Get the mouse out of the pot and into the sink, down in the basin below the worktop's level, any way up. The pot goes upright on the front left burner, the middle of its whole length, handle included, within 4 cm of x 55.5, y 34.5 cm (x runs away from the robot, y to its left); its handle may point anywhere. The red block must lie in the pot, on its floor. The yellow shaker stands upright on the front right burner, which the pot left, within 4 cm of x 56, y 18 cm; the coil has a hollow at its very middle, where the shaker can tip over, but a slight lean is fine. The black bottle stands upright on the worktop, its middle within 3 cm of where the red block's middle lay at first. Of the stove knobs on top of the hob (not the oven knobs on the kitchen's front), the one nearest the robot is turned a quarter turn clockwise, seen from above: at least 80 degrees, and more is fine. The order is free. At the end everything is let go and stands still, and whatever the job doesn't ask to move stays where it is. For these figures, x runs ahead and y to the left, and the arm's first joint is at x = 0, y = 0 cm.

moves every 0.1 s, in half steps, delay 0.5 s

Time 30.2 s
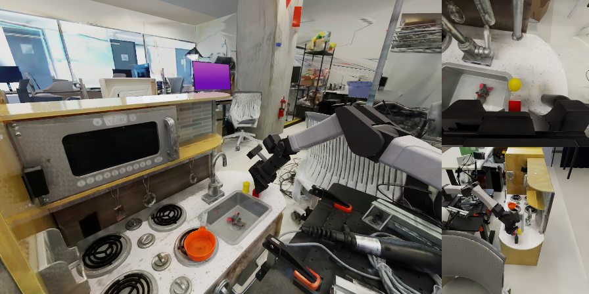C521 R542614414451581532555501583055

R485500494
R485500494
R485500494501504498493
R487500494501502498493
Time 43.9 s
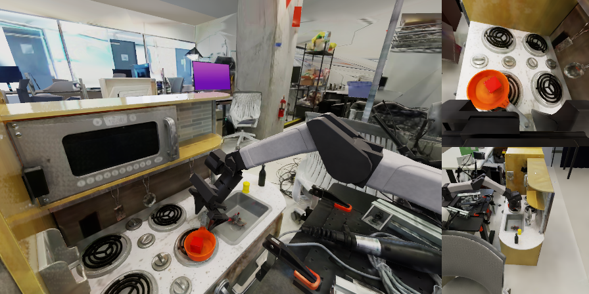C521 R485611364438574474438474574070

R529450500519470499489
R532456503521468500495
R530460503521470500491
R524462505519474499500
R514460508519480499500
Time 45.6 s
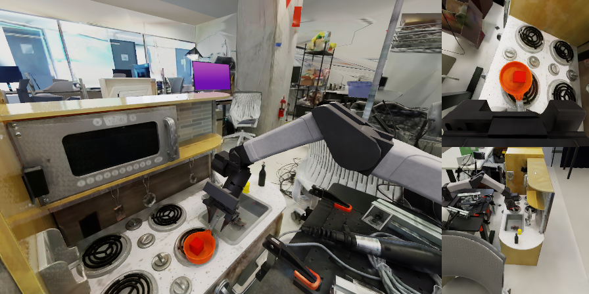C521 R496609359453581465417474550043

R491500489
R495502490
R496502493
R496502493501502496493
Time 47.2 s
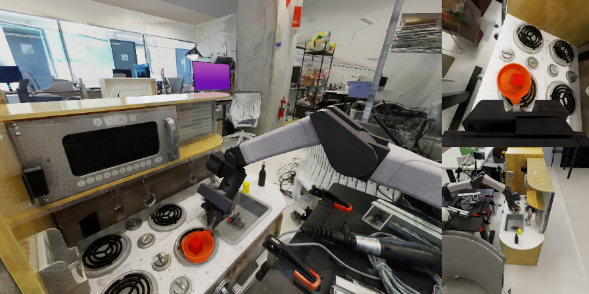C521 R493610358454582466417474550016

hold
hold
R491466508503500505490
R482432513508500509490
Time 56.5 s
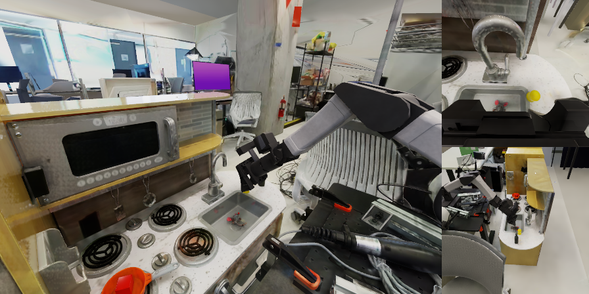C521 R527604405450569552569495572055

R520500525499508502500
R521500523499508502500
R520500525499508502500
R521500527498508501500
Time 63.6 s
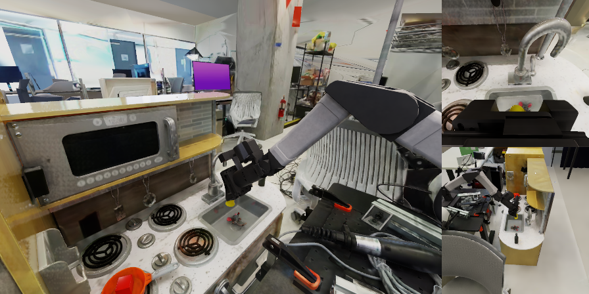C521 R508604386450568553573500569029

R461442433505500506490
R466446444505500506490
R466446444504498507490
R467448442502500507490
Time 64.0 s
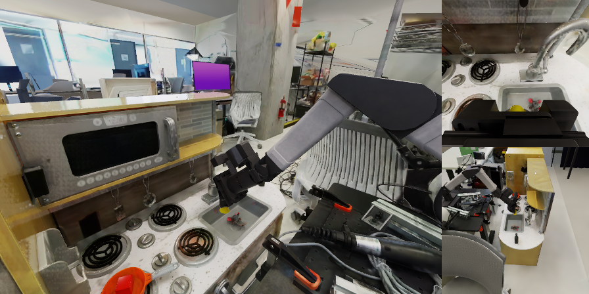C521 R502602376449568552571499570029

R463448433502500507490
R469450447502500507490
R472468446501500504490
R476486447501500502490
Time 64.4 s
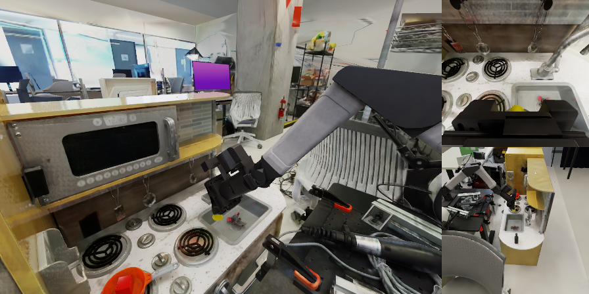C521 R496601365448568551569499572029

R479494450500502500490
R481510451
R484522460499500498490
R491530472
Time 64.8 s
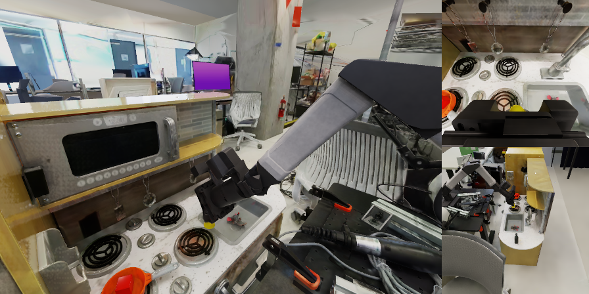C521 R490599356446568550568500574029

R492524483
R488514490
R483504495
R484502497
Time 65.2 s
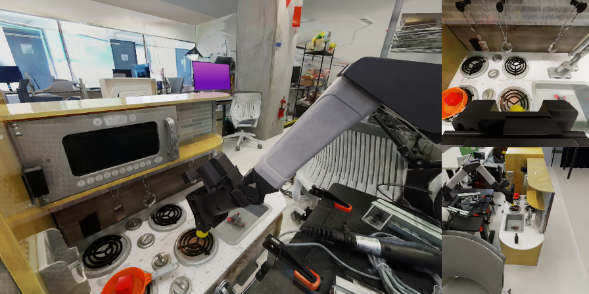C521 R486600348445568549567500574029

R487502496
R490502497
R488502499
R488500499
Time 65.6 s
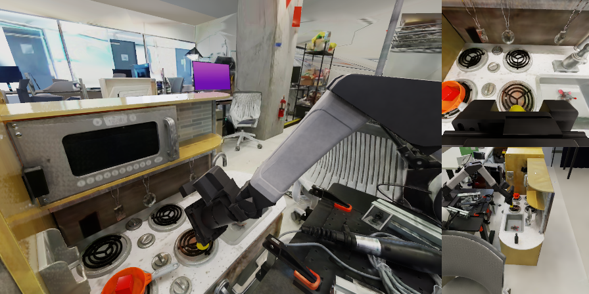C521 R487606345448570549567499574029

R488502499
R488496497
R491496495
R493496496
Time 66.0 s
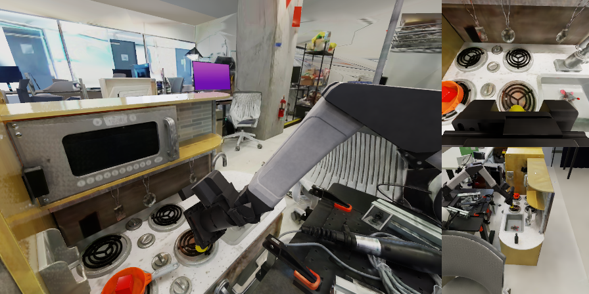C521 R486609345448570549567499574029

R493494496
R493494494
R495496494
R495496494
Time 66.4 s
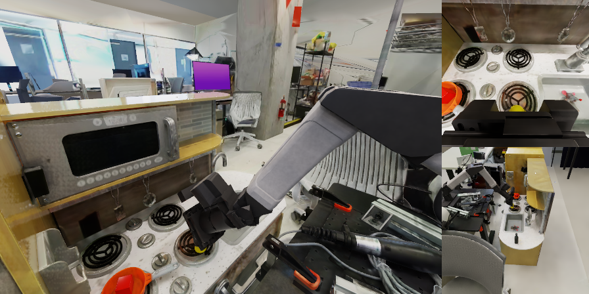C521 R485610346447569550568499574029

R497496497
hold
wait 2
R500498500500500500529
R500498500500500500529
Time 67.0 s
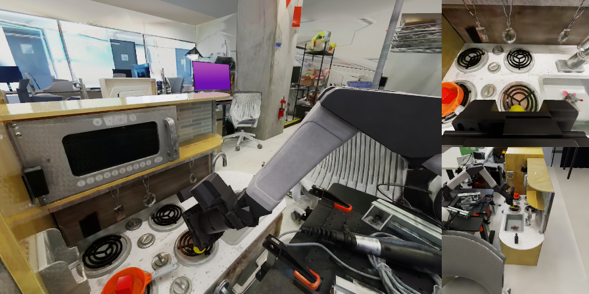C521 R484609345447568550567499574029

R500496500500500500521
hold
hold
hold
R498468499501500502500
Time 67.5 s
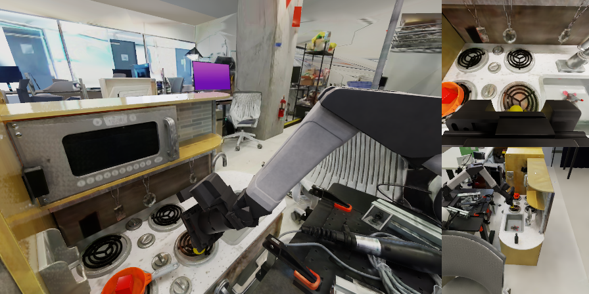C521 R484609345447568550567499574047

R498440499502500507500
R506422493503500505500
R509410490503500505500
R517400484503500505500
R529398479
R543406489
R549410504501504502500
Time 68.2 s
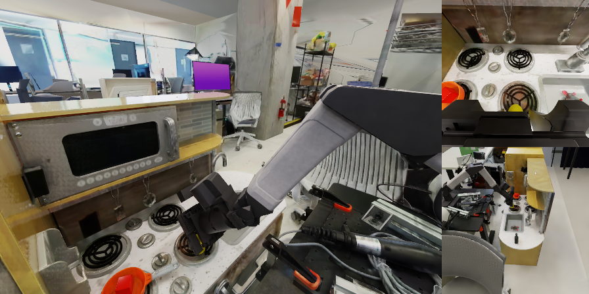C521 R485608344447569550567499574058

R559428525501506502500
R567444542502508501500
R561464547500508500500
R563476556501508498500
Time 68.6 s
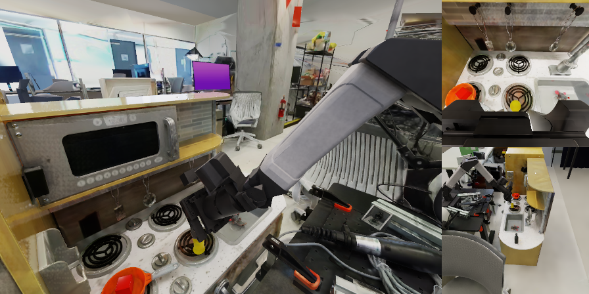C521 R488594342445567550567500574058

R564482558501506498500
R568484566501506498500
R552482550
R548488551500502500500
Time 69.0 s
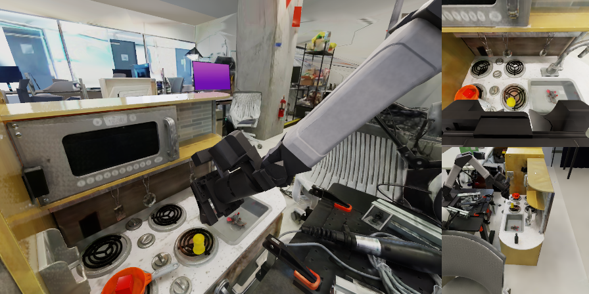C521 R495583344446566552570500572058

R545496553500502500500
R553504563499504498500
R548508556
R548514558499502496500
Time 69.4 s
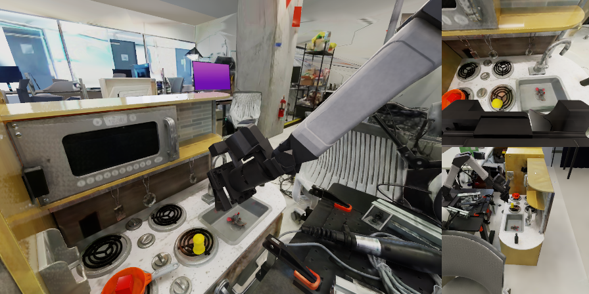C521 R504583354451567556575500566058

R547520559499502496500
R553526569497504495500
R544522563
R542512564501502498500
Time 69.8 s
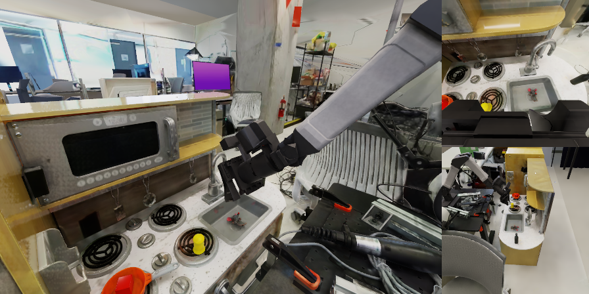C521 R511583363454567558578500562058

R542508564500502500500
R549508575500504500500
R544508563
R546510563499504498500
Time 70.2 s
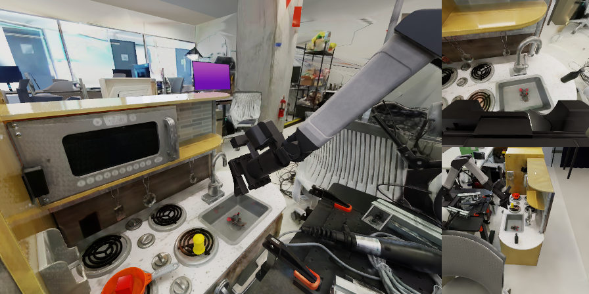C521 R518585372458568560581499558058

R547512561499502498500
R552512571499504498500
R547512559
R547512561499504498500
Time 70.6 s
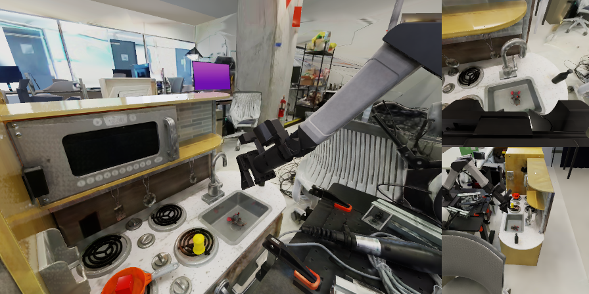C521 R525586382460568562584500554058

R546512563498502499500
R554512572498504499500
R551512561
R551510561501504498500
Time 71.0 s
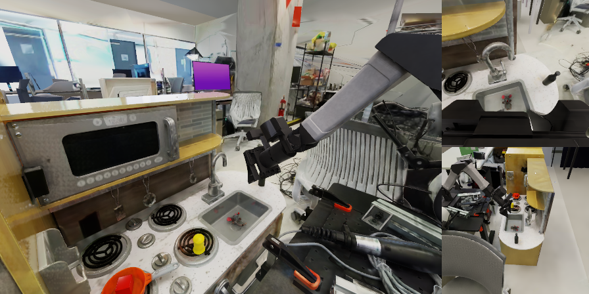C521 R532587392464568564587500549058

R547512559501502498500
R545514559499502498500
R541512545
R537512538499500498500
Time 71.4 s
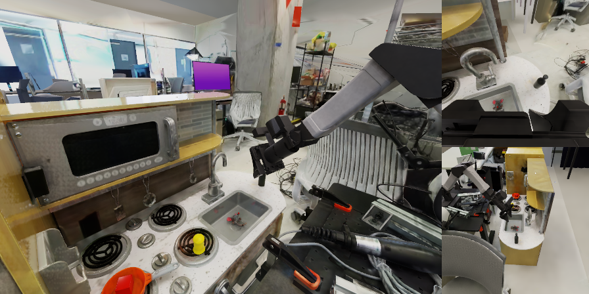C521 R539588403467568566589500545058

R530510534498500499500
R528512533
R529512529498500499500
R528512525
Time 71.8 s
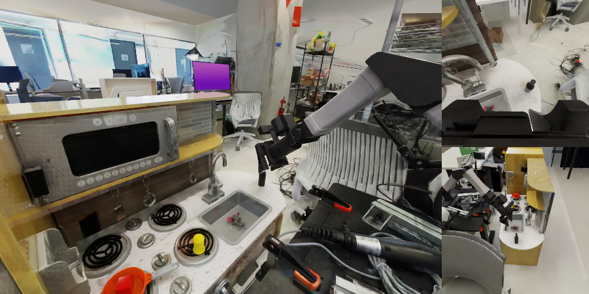C521 R546588412470568567591500541058

R525512522
R523512521499498498500
R524512519
R525512520
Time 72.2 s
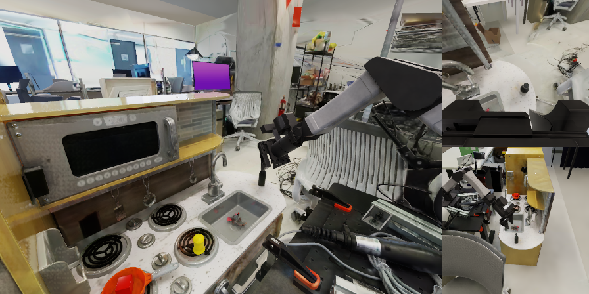C521 R549588417471568568592500539058

R524512517499500498500
R519512514
R516512509
R515512506
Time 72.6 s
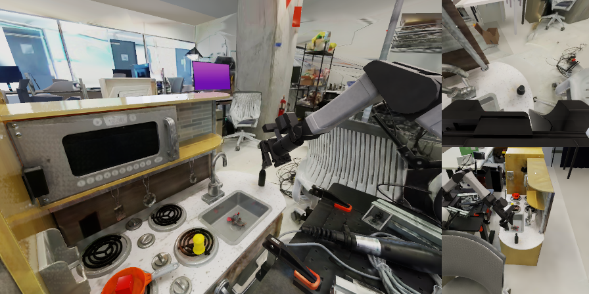C521 R551588420472568568593500538058

R515512506
R515512506
R515510504
R510506503
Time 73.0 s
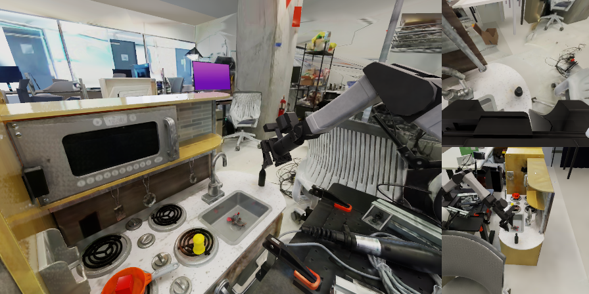C521 R552589421473568568593500537058

hold
hold
R496498499
hold
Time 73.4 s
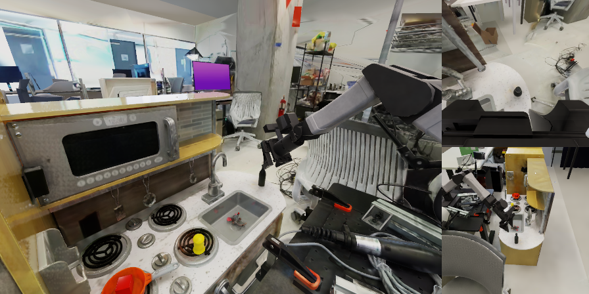C521 R553590422473568568593499537058

hold
R498504501
R496510505502500501500
R492522514505500504500
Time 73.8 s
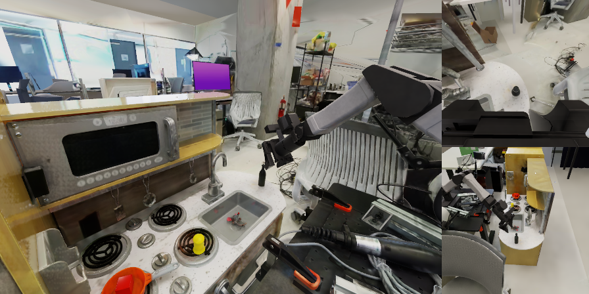C521 R554590422473568568593499537058

R489534522509500505500
R487550532509502505500
R485556537507502504500
R488542528
R490532526
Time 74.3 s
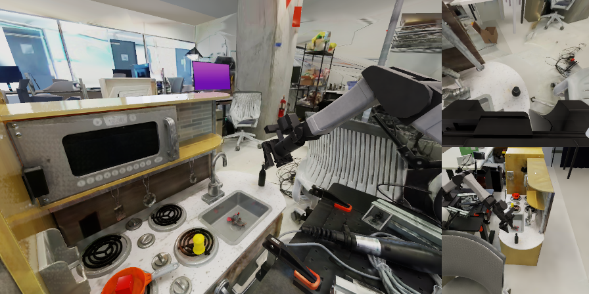C521 R554591423473568568593499538058

R487520530
R487518532
R492520521
R494522513
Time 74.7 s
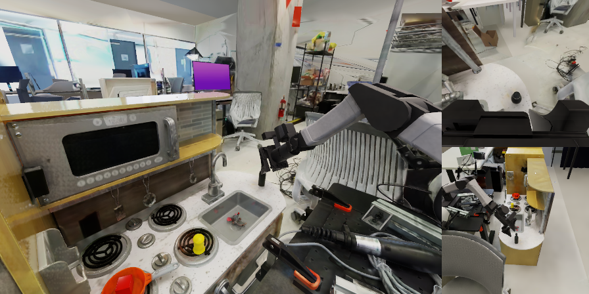C521 R552600428472565571593499538058

R495520509
R495516511
R495514511
R495514511
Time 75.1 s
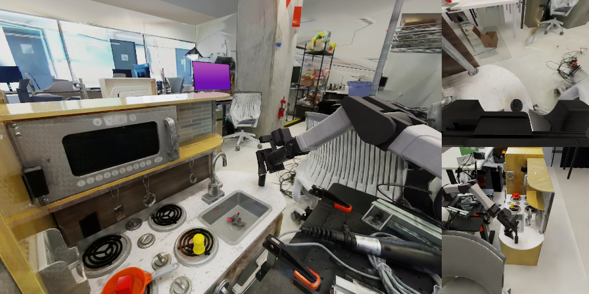C521 R550604433471563572593499538058

R495514509
R496512505
R499508504
R499504502
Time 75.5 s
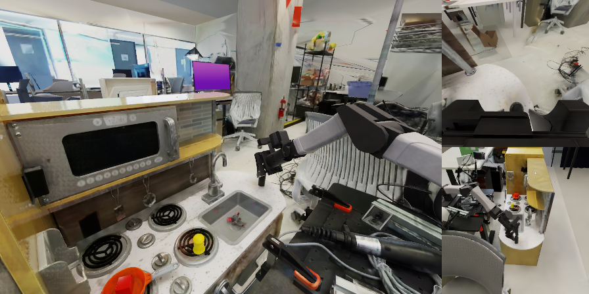C521 R549607435471563572593499538058

hold
hold
R501504498500502500493
R500504500500502500493
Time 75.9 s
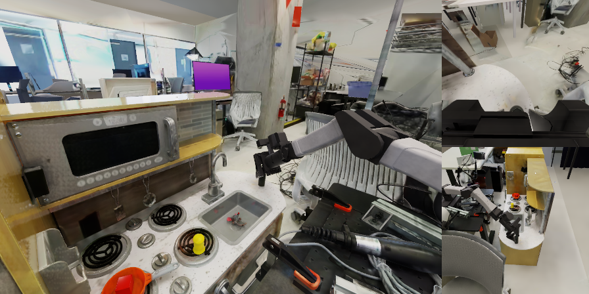C521 R549609436471563572593499538058

R501504498500502500487
R501504498500502500487
R500502500500502500487
R500500500500502500487
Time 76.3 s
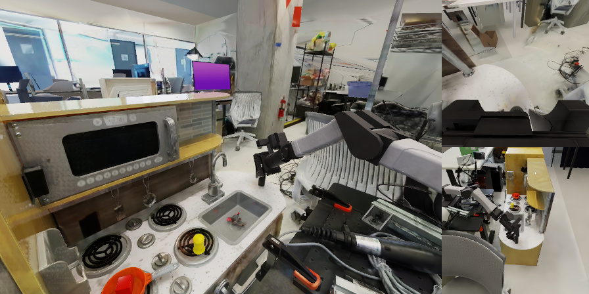C521 R549609436471563572593499538054

R498500499500500500487
R498500499500500500487
R498500499500500500487
R498500499500500500493
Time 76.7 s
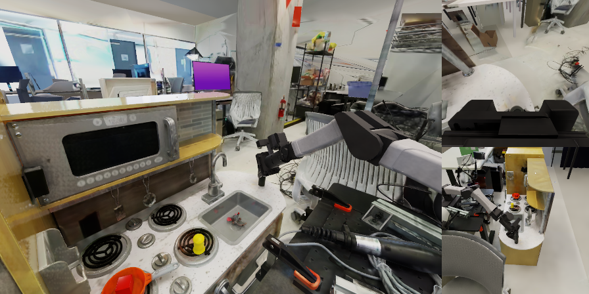C521 R549609436471563572593499538033

R500500500500500500493
R500500500500500500493
hold
hold
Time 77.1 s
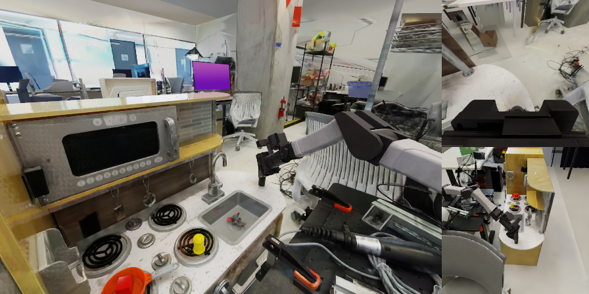C521 R549609436471563572593499538029

hold
R498464508504500501490
R493428517509500505490
R490422507509500505490
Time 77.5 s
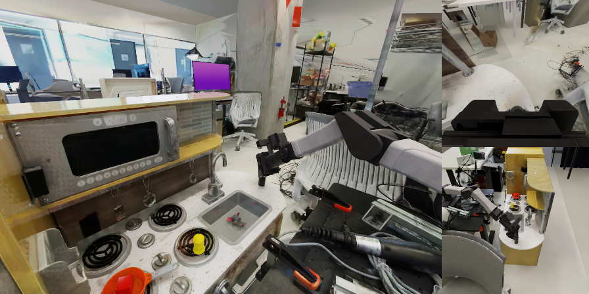C521 R549609436471563572593499538029

R487414496507502504490
R478410475507502504490
R470410458510504503490
R458420438508504502490
R451432425
R461444439
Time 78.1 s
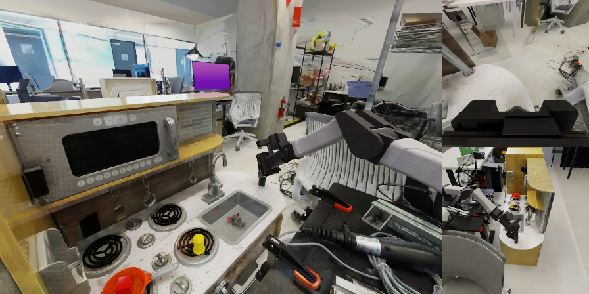C521 R549609435471564572593500537029

R473456450504504501490
R479464457504506501490
R486480471504506501490
R484490483
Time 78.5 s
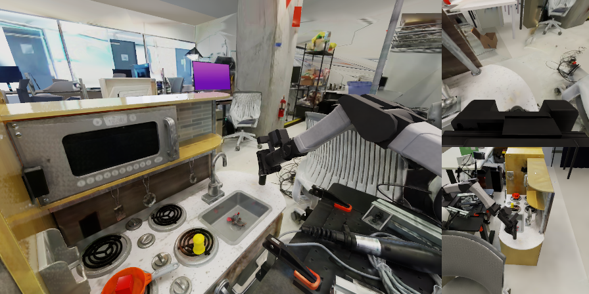C521 R546603428472562573593500536029

R488492492504502501490
R494504492
R497514489
R497520489496500499490
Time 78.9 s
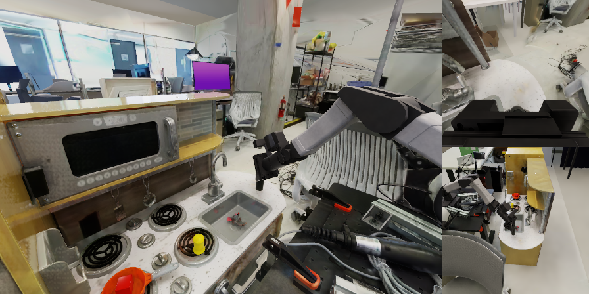C521 R542604418473563573594499535029

R498528487
R495526488
R494516492
R490506497
